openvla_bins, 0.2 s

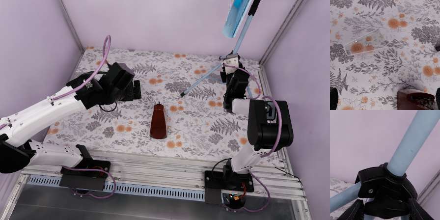R 316 -220 864, 19 -83 53, 88 -9 -46, 36. L -150 -83 740, 13 -21 97, 99 -6 -14, 89. Camera 840, 2 -53 -85

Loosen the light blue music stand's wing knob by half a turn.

128 128 128 120 162 107 70 141 135 129 112 130 131 242
